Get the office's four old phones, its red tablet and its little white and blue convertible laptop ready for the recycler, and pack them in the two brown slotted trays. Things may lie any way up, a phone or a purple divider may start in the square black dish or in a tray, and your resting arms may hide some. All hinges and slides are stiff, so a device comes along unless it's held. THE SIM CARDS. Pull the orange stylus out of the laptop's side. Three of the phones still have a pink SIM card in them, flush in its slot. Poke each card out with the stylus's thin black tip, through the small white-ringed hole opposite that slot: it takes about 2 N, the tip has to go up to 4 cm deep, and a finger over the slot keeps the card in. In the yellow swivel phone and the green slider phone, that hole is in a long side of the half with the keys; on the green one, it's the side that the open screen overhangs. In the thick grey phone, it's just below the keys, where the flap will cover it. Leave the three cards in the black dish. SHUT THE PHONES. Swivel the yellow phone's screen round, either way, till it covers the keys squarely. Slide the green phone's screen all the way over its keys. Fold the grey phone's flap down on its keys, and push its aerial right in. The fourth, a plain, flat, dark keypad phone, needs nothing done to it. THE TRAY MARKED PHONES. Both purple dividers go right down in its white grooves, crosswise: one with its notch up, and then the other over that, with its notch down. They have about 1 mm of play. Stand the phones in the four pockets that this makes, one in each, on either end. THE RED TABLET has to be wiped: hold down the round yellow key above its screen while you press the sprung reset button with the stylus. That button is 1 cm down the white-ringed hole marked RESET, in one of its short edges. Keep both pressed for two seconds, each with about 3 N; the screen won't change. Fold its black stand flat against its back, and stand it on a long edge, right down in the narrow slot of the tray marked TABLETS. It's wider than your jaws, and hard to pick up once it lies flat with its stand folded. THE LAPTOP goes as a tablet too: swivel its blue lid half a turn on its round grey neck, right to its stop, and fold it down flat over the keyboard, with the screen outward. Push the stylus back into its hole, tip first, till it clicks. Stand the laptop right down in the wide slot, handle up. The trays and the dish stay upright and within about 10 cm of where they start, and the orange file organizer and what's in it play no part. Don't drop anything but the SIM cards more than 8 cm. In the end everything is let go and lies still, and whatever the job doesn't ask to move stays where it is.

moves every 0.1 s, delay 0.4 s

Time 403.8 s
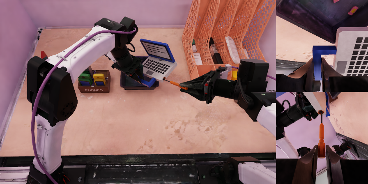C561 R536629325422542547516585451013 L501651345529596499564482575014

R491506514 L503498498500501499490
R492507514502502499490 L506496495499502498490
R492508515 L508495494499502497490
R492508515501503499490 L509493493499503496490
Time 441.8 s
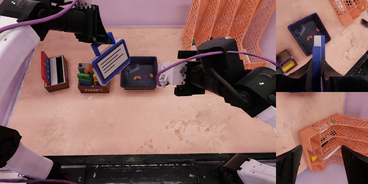C561 R545617335473568568506431572075 L471605357560560553580461454014

R563556478474515509500 L381484536518456523490
R562560476472516510500 L384484533517458522490
R561561475471518510500 L388483531517460521490
R557560473472518511500 L407487528516467518490
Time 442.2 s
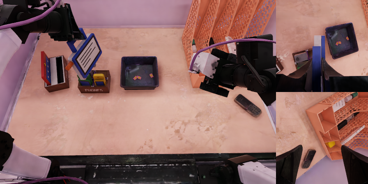C561 R570626336482578560531446578075 L446608366531563571595475481014

R554555474473517512500 L423494525514473516490
R548545478477516512500 L442508520511480514490
R543538483480514512500 L454519516508483512490
R530530484484510511500 L459524512508485511490
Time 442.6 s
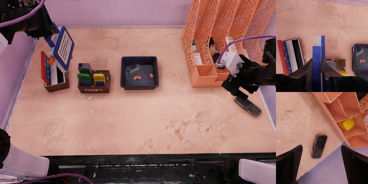C561 R596643335489588545554467578075 L421607372502559581599486507014

R519525484486508510500 L460522511508486511490
R503514484490503508500 L460519511509486512490
R492504485492501507500 L460515511510486512490
R485498485494499506500 L460520507507486512490
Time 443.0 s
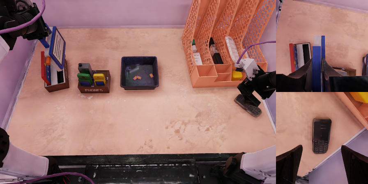C561 R615658333489595530570486570075 L414611375494556583598489515014

R484497486494499506500 L461526502503486511490
R484498485494499506500 L461516502504486511490
R484498485494499506500 L461504505505486512490
R485498485494499505500 L460494508507487512490
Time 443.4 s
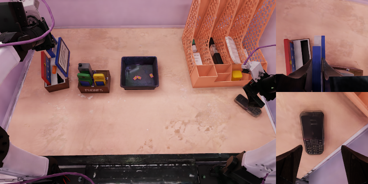C561 R623665333487596524576494565075 L415626374494558581598489515014

R488498488495499504500 L460489510508487512490
R492498491497499502500 L461490509507487512490
R495497494 L461492508506487512490
R497497497 L464493507505487511490
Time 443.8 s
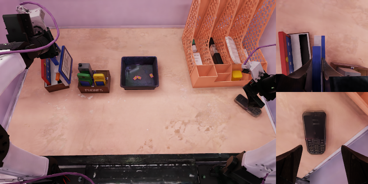C561 R622665332485596523576496565075 L415634372494561579598489516014

R498497499 L470495505504489510490
R499498500 L479496503503492508490
L486496502502494507490
L491496501501496505490
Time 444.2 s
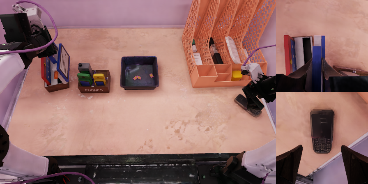C561 R620665329482597519576501565075 L411632373490558581598490519014

R499503499 L494497500501497503490
R499503499 L498499499
R499503498
R499502499
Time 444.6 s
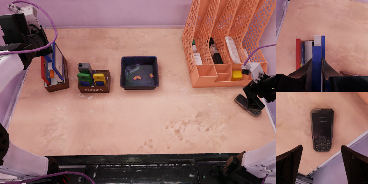C561 R620663329483596520576500565075 L407632374483555582597496524014

L502500499
L502499500
L502499499
L502499499
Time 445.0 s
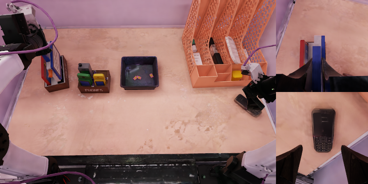C561 R620664329483597519576500565075 L404631375478554581596499527014

L502499500
L502499500
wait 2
L501500501
L500501502501499499490
L500501502
L500501502
L500501502
L500501502
L500501502
L500501502
L500501502
L500502501
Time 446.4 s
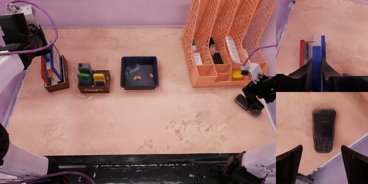C561 R620664329483597520576500566075 L404631375478554581596498527014

L501502501
L501502500
hold
hold
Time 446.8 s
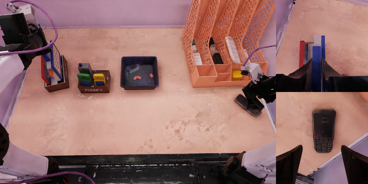C561 R620664329483597520576500566075 L404631375478553582596497527014

hold
L500502500
L499504499500500501490
L499506499
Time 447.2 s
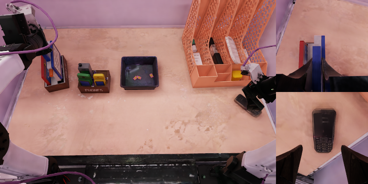C561 R620664329483597520576500566075 L404631375478553582596497528014

L499507500
L499506501
L499505502
L499506501
L499509500
L499512499
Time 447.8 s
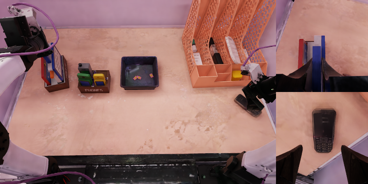C561 R620664329483597520576500566075 L404633375478554581596497528014

L500515498
L500516497
L500518497497501500490
L500521496496501500490
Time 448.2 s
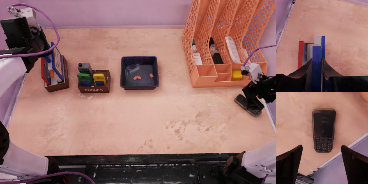C561 R620664329483597520576500566075 L404633375478551583596497528014

L500523495495501500490
L500500500500500500490
L500500500
hold
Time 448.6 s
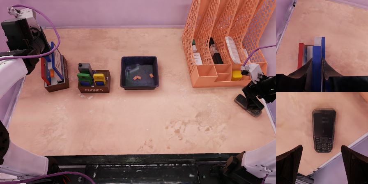C561 R620664329483597520576500566075 L404633376477549584596497528014

hold
L501499497501500501490
L502498495502500501490
L502496492504500502490
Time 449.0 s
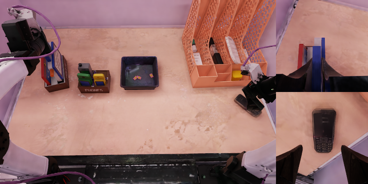C561 R620664329483597520576500566075 L404633377477547585596497528014

L503495490505501502490
L502494489504501502490
L502495491
L501495493
L501495494
L501495493
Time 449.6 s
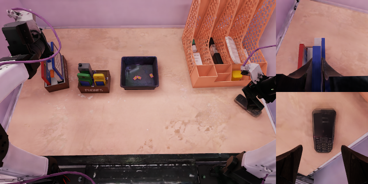C561 R620664329483597520576500566075 L404633376476544587596496528014

L501495493
L501495494
L500496496
L500496498
L500496500
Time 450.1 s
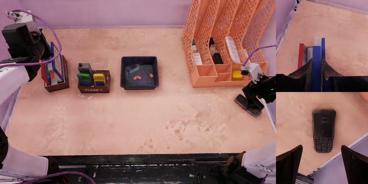C561 R620664329483597520576500566075 L404633375476543587596496528014

L500496501
L500496501
L500497501
L500497501
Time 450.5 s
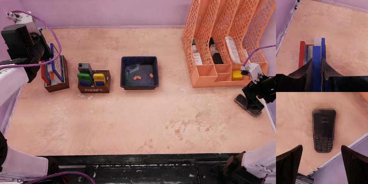C561 R620664329483597519576500566075 L404633373476543587596497528014

L500497501
L500498501
L500498501
L500498501
L500498501
L500498501
L500498501
L500498501
L500498501
L500498501
L500498501
L500498501
L499500504
L499501506
L499502508500500500490
L499502508
L499502507
L499502507
L499502507
L499502507
L499502507
L499503507
L499505505
L499505503
L500502501
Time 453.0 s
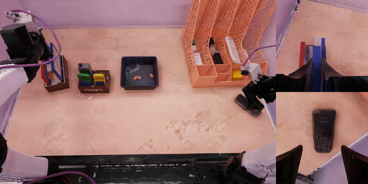C561 R620664329483597519576500566075 L404632374476543587596497527014

hold
hold
hold
hold
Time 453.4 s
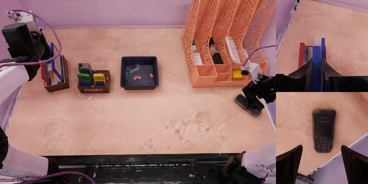C561 R620664329483597519576500566075 L404633375476544587596497527014

hold
hold
hold
hold
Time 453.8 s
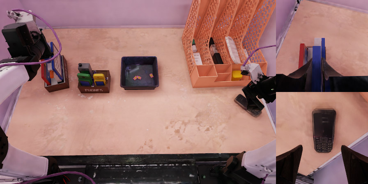C561 R620664329483597519576500566075 L404633375476543587596497527014

L500500498
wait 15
L500500498
hold
hold
hold
hold
hold
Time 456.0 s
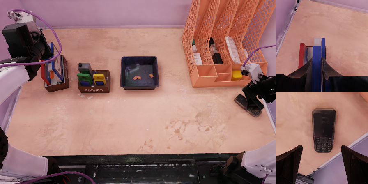C561 R620664329483597519576500566075 L404633375476543587596497527014

hold
L499503501
L498506501499499500490
L497509502498499500490
L497511502
L498511503
L499511503
L499511503
L500513503
L501516503
L501517503
L500519503
L500521503
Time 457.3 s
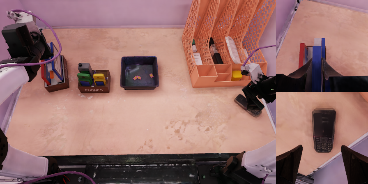C561 R620664329483597519576500566075 L404633375476543587596497527014

L500518503
L499517503
L499516503
L499515504
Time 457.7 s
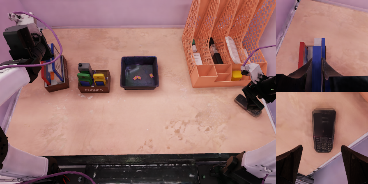C561 R620664329483597519576500566075 L404635375476543587596497528014

L499517503
L499517503
L499516503
L499517503
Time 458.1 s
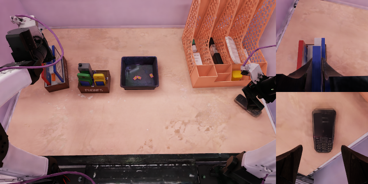C561 R620664329483597519576500566075 L404637374476543587596498528014

L499517503
L499516503
L499514503
L499511503
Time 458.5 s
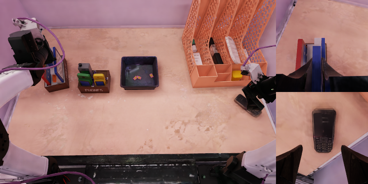C561 R620664329483597519576500566075 L404640374476543587596497528014

L499510503
L499510502
L500509501
L500506501
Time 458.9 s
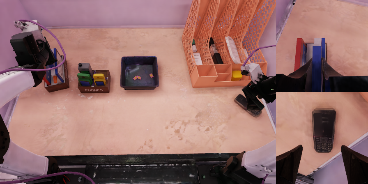C561 R620664329483597519576500566075 L404642375476543587596498528014

L500505500
L500505500
L500505500
L500500500500500500490
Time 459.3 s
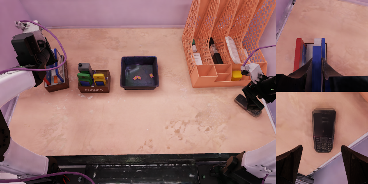C561 R620664329483597519576500566075 L404643375476543587596498528014

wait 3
R501509503 L500500500500500500514
R501519507 L500500500500500500514
R501524507 L500495497500500500513
R499529506 L501494491
R498529504 L503491485496500499500
R498525505 L504486482496500499500
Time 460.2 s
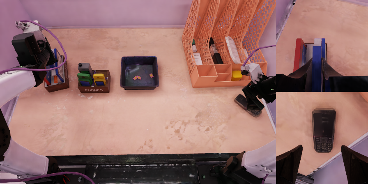C561 R620664329483597520576500566075 L404642376476542587596498528020

R499521505 L504482480496500499500
R500517504 L504484481496500499500
R499514502 L504490482495500499500
R499512501 L504495483494500499500
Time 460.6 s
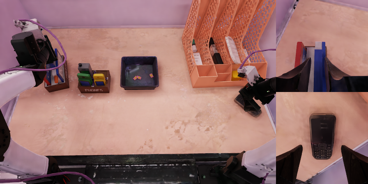C561 R620670330483596520575499566075 L404640376475540588596497528027

R498511500 L504496484494500499500
R498511499 L503494484495500499500
R498511499 L503492485495500499500
R498509499 L503493486495499499500
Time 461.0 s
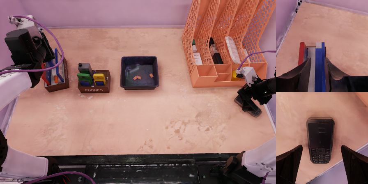C561 R620672331484596521575498566075 L404634374475538589596497528027

R499506499 L502496488495499499500
L502497490496500499500
L501496491496500499500
L501496491497500499500
